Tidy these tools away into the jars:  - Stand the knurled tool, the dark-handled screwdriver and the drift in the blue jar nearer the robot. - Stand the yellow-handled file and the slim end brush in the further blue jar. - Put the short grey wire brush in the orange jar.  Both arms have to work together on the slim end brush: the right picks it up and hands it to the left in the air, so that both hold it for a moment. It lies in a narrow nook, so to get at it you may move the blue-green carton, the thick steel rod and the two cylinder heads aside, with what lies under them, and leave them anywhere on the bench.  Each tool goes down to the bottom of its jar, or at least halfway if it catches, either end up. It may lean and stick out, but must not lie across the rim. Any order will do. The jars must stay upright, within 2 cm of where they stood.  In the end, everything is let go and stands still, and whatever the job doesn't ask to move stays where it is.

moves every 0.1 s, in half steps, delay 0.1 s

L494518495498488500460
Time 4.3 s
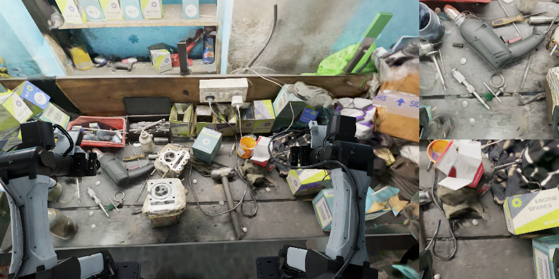C556 R578666348498588548600502502098 L402667341500589546600499502098

L487538491494478499460
L480558484492462497460
L478564480494454497473
L484542482498462500484
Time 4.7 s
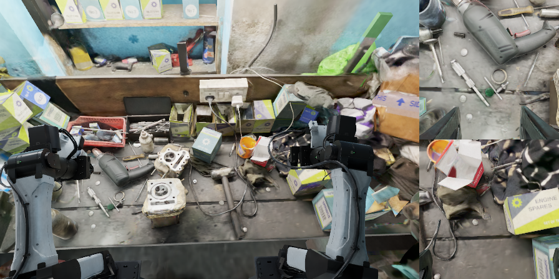C556 R578666348498588548600502502098 L400676340497591540599498513041

L484546484498462500500
L483554488500462500500
L485556486498466500500
L485560486496464500500
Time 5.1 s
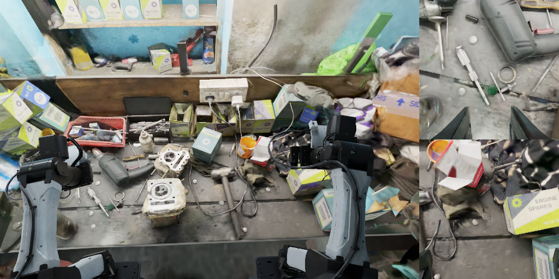C556 R578666348498588548600502502098 L397687338490593536595498531032

L485564488498462500500
L485560486498464500500
L485562486496464500500
L485564488498462500500
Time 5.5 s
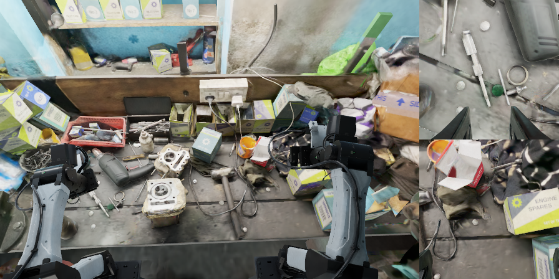C556 R578666348498588548600502502098 L395699336485595529588499547032

L485564488498464500500
L487566489496468500500
L489562491496472502500
L489558491496476502500
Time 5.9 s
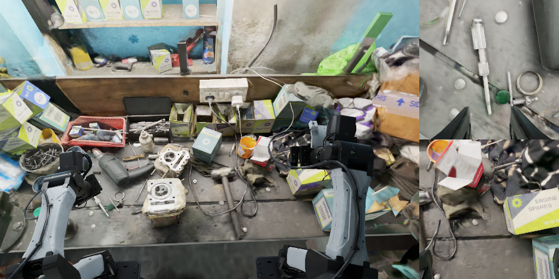C556 R578666348498588548600502502098 L393709335482595525580500559032

L491550491496480502500
L492534495498484502500
L494528499500490502500
L494524501500492502500
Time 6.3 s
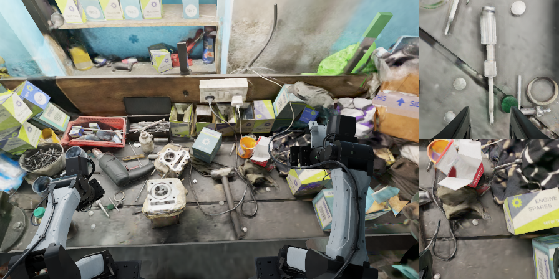C556 R578666348498588548600502502098 L392718333480596521574501568032

L496524502
L496522502
L496520502502496502500
L496518504
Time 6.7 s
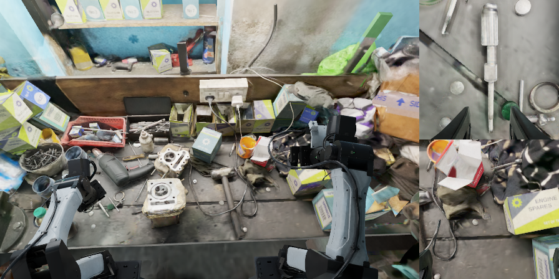C556 R578666348498588548600502502098 L392722334479596520572501569032

L496518502
L496514502
L496508500
L496504500
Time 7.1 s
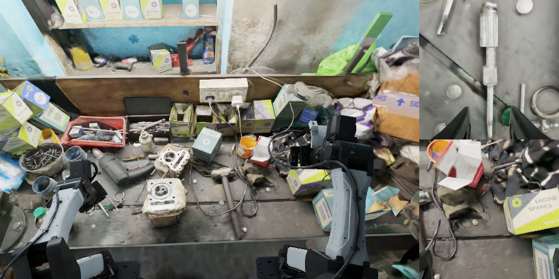C556 R578666348498588548600502502098 L392724334479596521572501569032

L496502502
L496502502
L496502502
hold
hold
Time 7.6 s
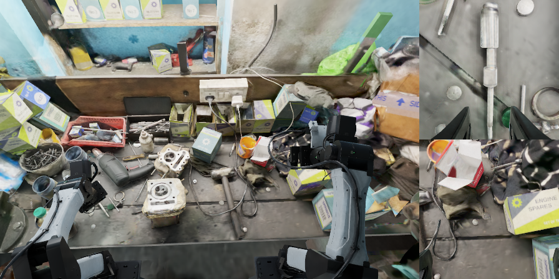C556 R578666348498588548600502502098 L391724334479595521572501570032

hold
hold
hold
L503524494503502494500
L505544488503504490500
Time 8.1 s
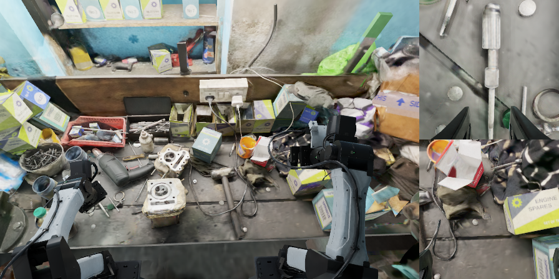C556 R578666348498588548600502502098 L391725334478595521571501570032

L510550483499506486500
L506538497503506488500
L501530510509506493500
L501520510507506495500
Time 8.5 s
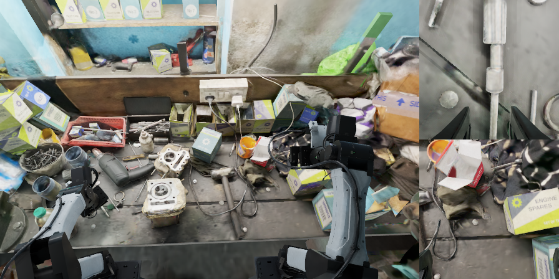C556 R578666348498588548600502502098 L391732333481595524571497570032

L504520502503506494500
L506518503500506496500
L506516501500506496500
L506516501500504496500
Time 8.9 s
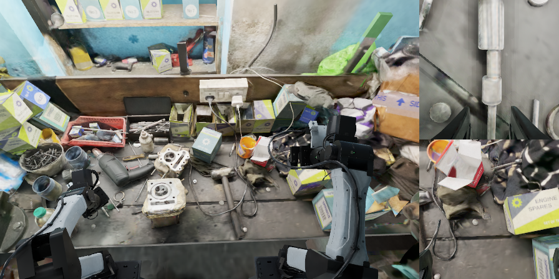C556 R578666348498588548600502502098 L391735334481595526572495570032

L506516503500504496500
L506514501498504496500
L506512501498504496500
L506512503
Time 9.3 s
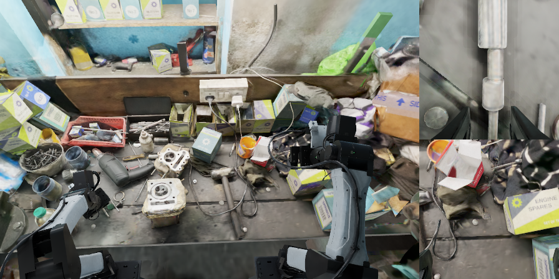C556 R578666348498588548600502502098 L391738334482595525572495570032

L506508503
L506504501
L506502501
L506502503
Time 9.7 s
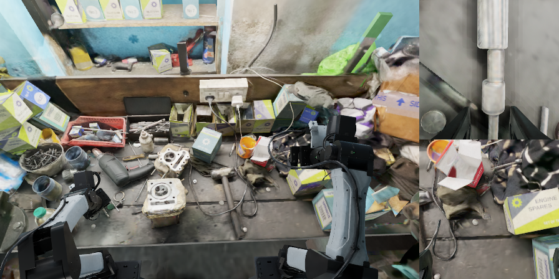C556 R578666348498588548600502502098 L391739334482595525572495570032

L506502501
L506502501
L504502500
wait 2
L508502497500502496482
L513504495500500496482
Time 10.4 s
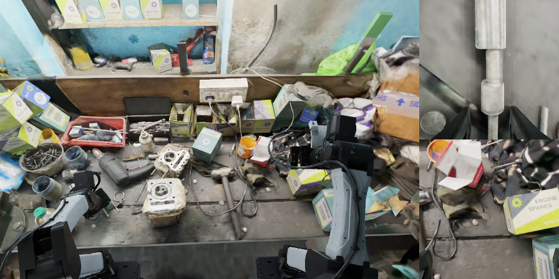C556 R578666348498588548600502502098 L391739334482595525573496569027

L511504495500500498491
L509502495
L509502495500500498484
L509502495500500498485
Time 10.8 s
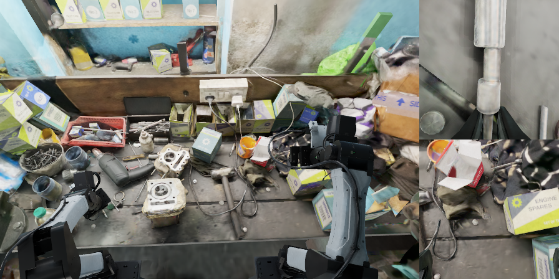C556 R578666348498588548600502502098 L391739334482595526573495568010

L509502495500500498494
L509502495500500498494
L509502495500500498494
L498476498504512498494
L490448501508524501494
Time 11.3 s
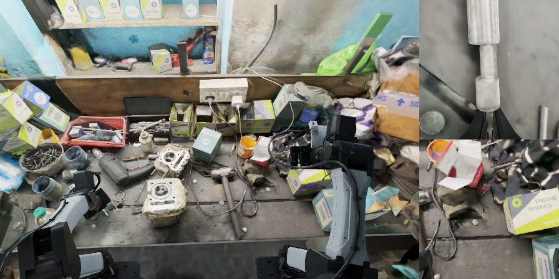C556 R578666348498588548600502502098 L391739334482595526573495568007

L479426504501538506494
L466408519498546516494
L454396539496548522494
L451394547491548525494
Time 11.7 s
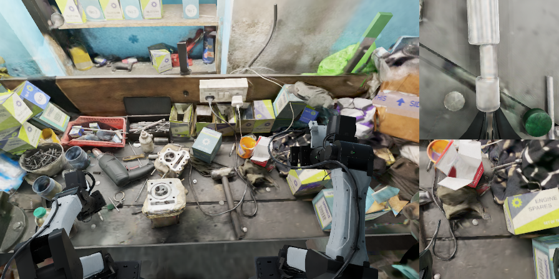C556 R578666348498588548600502502098 L390733330488597521583498556007

L447404545483546524494
L443414540479544526494
L436418537477544528494
L432418537477542530494
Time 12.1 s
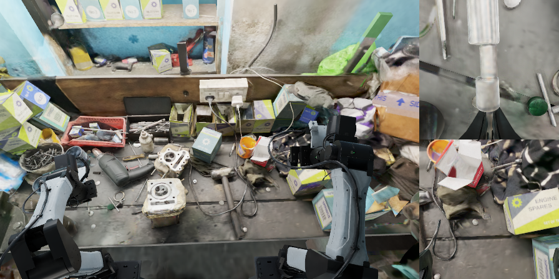C556 R578666348498588548600502502098 L385721335487599511594508534007

L428420535477542530494
L424422530475540530494
L423424524475540530494
L419424522473540529494
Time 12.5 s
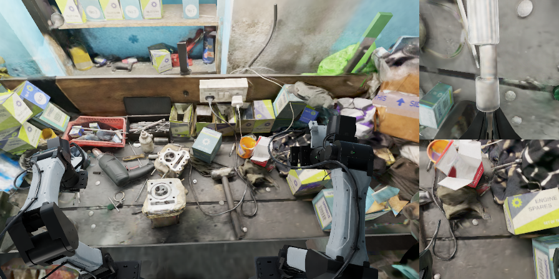C556 R578666348498588548600502502098 L377712340481598499598519511007

L420426516471540527494
L418428513471540527494
L417430509471540527494
L417430505469542527494
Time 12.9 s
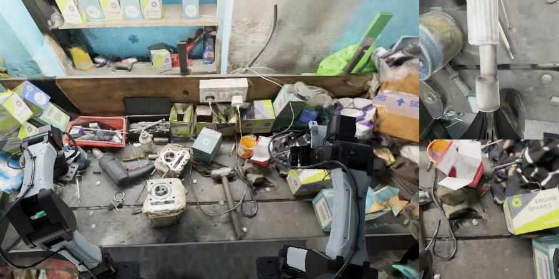C556 R578666348498588548600502502098 L367704342472595488596526487007

L415430501467542527494
L416432499467540527494
L416434495465540526494
L418436493463540526494
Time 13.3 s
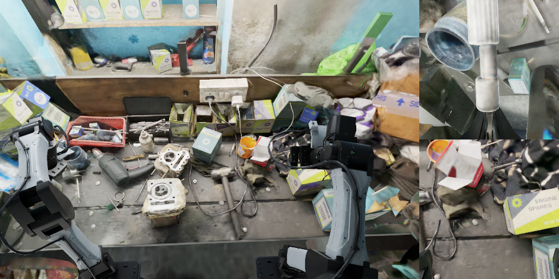C556 R578666348498588548600502502098 L357698343462590479589529464007

L420436492461538524494
L421438490459538524494
L420442492459536524494
L425444490459534522494
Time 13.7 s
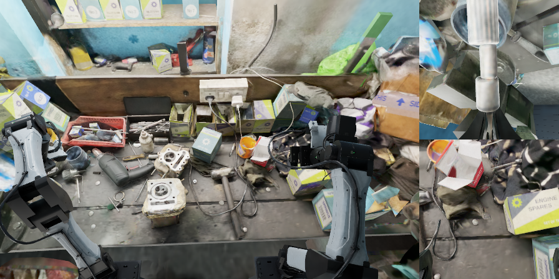C556 R578666348498588548600502502098 L346692342452583471578525442007

L445452492470526519494
L451456491470524519494
L452458493470522519494
L454460495472518517494
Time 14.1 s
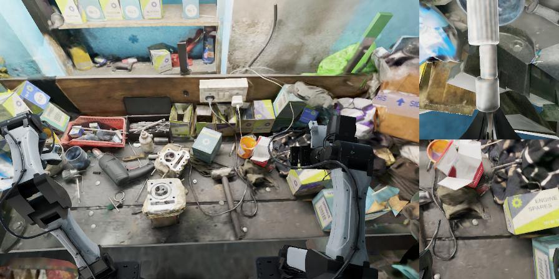C556 R578666348498588548600502502098 L340690342445577466568518429007

L458468496474516517494
L464472498478514516494
L468474497478512516494
L472478497482508514494
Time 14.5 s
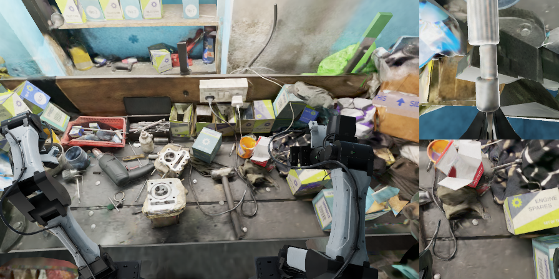C556 R578666348498588548600502502098 L336690342440571462561509421007

L474480499486506515494
L476480501490504515494
L478480502492504515494
L480480500495502514494
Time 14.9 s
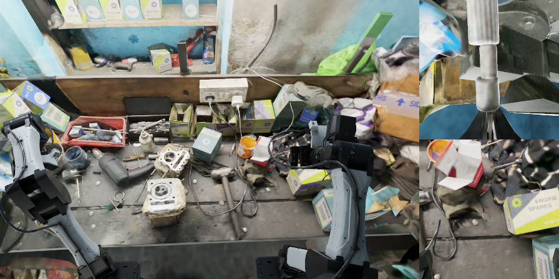C556 R578666348498588548600502502098 L334691342438568460557504418007

L484478496495500514494
L486478495495500512494
L486478495495500512494
L486478495497500512494
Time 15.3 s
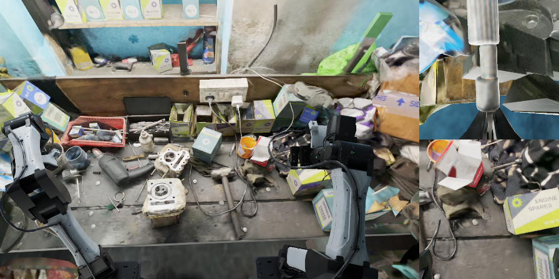C556 R578666348498588548600502502098 L333691343437567460556504417007

L488478495497500512494
L488480497497498510494
L492484497499498508494
L494486501501498506494
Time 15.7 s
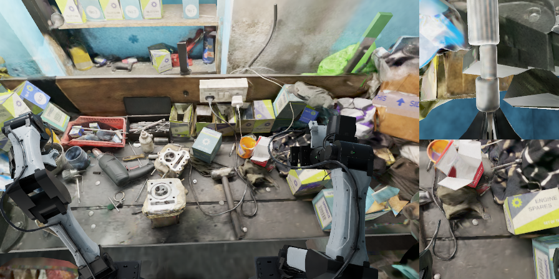C556 R578666348498588548600502502098 L332690343435564459556504417007

L498490500
L498494500
hold
hold
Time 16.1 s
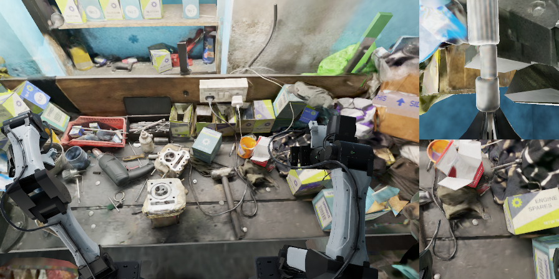C556 R578666348498588548600502502098 L331688343433562459556505417007

hold
hold
hold
L502502496
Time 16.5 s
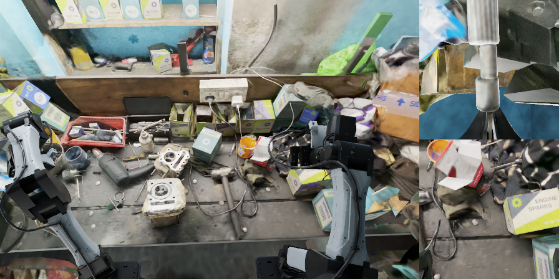C556 R578666348498588548600502502098 L331688343434562459556506417007

L505502492
L506526497492504499494
L508550499484506498494
L510564505480506500494
L511570509478508500494
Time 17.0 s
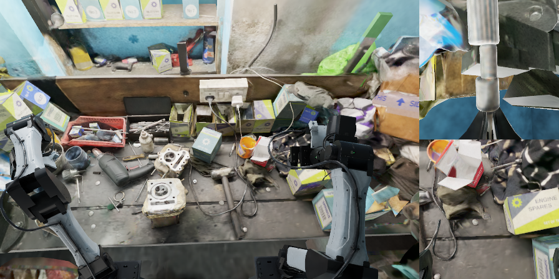C556 R578666348498588548600502502098 L331692342434562457556503417007

L511556509482506500494
L515556512484506498494
L513548511488506501494
L513550511488506503494
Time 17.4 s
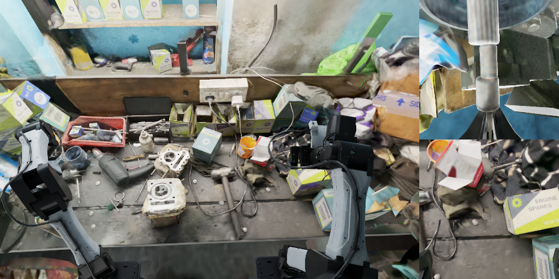C556 R578666348498588548600502502098 L331701343434558453555496417007

L513548511486506501494
L513542509488506501494
L511534509492506501494
L511528507492506501494
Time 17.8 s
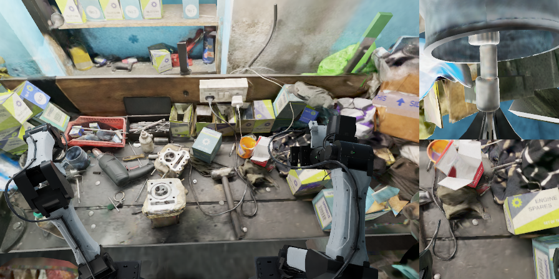C556 R578666348498588548600502502098 L332707344433556452554493416007

L513528507492506499494
L513530507492506499494
L513530507492504499494
L514528505492504499494
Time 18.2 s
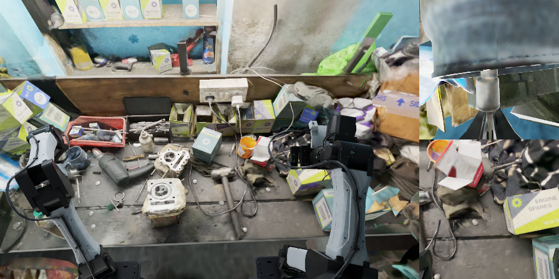C556 R578666348498588548600502502098 L332710345432555452554492416007

L512522505494504499494
L512514505
L512510503496504500520
L512510503496506500520
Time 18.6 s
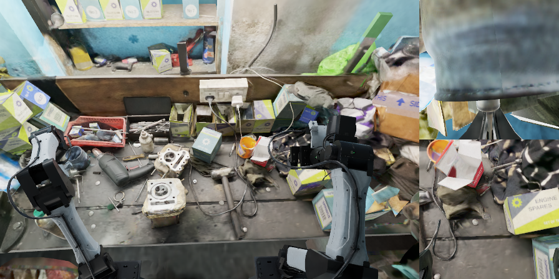C556 R578666348498588548600502502098 L332712345432555451554491416009

L512510505496506500514
L514512503496504498500
L514508501
L508506501
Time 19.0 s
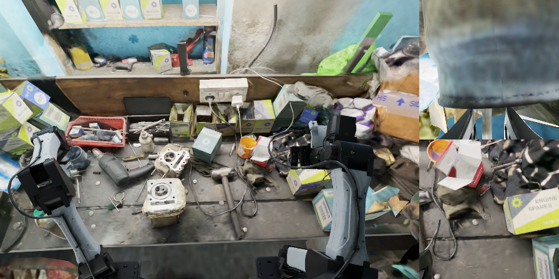C556 R578666348498588548600502502098 L332712346431553451553491416025

L504504498
hold
hold
hold
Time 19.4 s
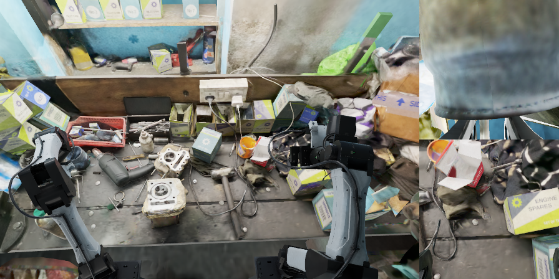C556 R578666348498588548600502502098 L333713346431553451552490415025

hold
L520490520506498501500
L538482538512498503500
L566458543522496498500
L585448535529492491500
L589460515538486482500
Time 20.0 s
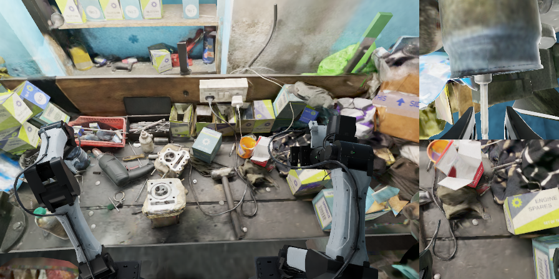C556 R578666348498588548600502502098 L341708350431555453551491414025

L588466507550482481500
L562470499542484484500
L565482491538484480500
L573500490537482476500
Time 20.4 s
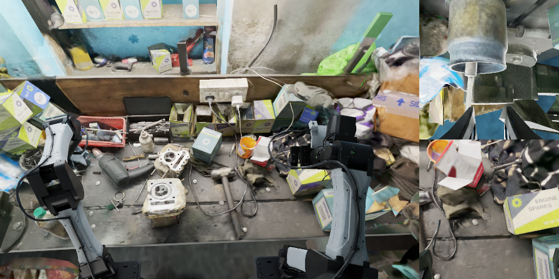C556 R578666348498588548600502502098 L353703351438568461555502416025

L588508487539480470500
L594506490544480468500
L594506486544478468500
L594508486544478466500
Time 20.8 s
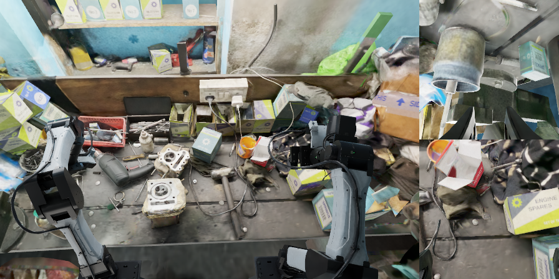C556 R578666348498588548600502502098 L365705348450581470561508422025

L594512486542476466500
L594514484540476466500
L594514484540476464500
L594514484540476464500
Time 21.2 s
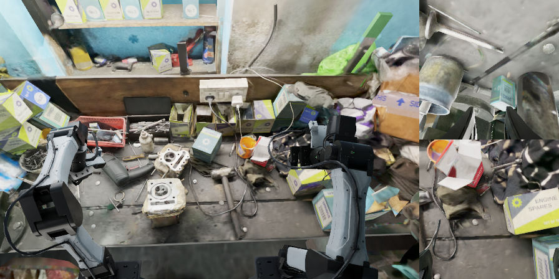C556 R578666348498588548600502502098 L378707345464592484570515430025

L594514484538476464500
L594516484538476462500
L594518484536476462500
L592516484536476462500
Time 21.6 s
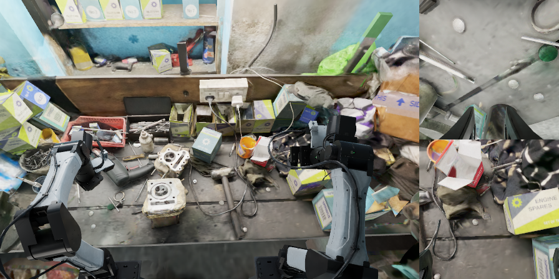C556 R578666348498588548600502502098 L391711342479598501579517441025

L592516484534476461500
L590516481532476461500
L588518483532476459500
L586520483530476459500
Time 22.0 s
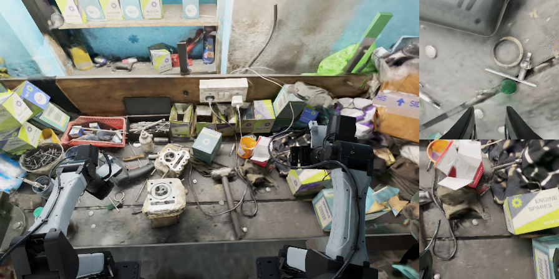C556 R578666348498588548600502502098 L404715339493598519586516452025

L582520483530476461500
L576520482528478463500
L554512486517482470500
L543512489513484473500
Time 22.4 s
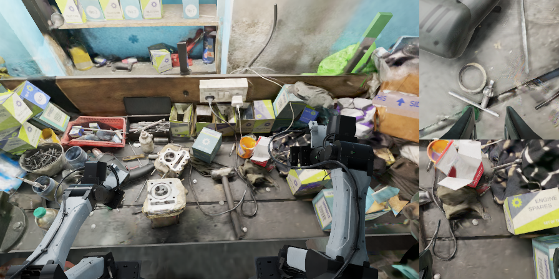C556 R578666348498588548600502502098 L415719337505593537592510462025

L541514496515486475500
L539516494514490477500
L533512493510490481500
L526510497508494485500
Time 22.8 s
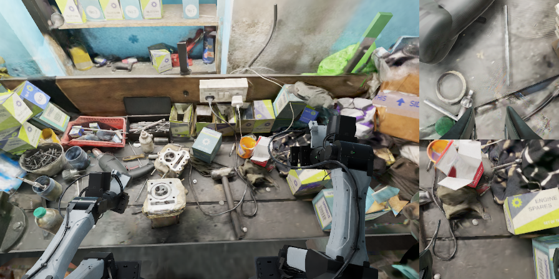C556 R578666348498588548600502502098 L421722336511588546595505468025

L522508502507496487500
L518510504507498489500
L518510504509500491500
L518510502509500491500
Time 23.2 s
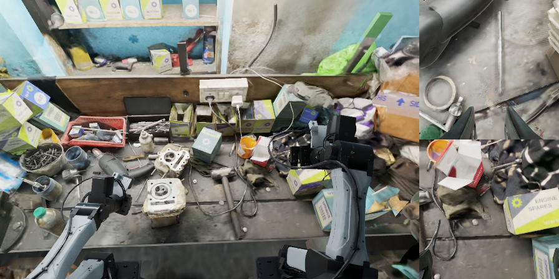C556 R578666348498588548600502502098 L423724336513585551596503471025

L516508502507500493500
L512502501503500492500
L508500501
L506496501
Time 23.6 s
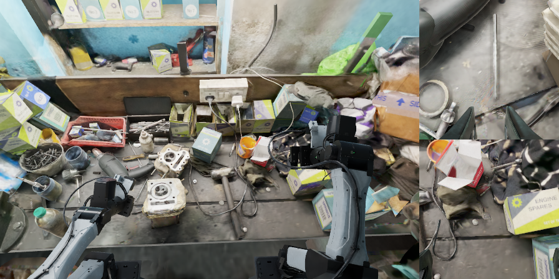C556 R578666348498588548600502502098 L424726336515583553596502470025

L506496501
L506496501
L506496501
L506498501
L504498502
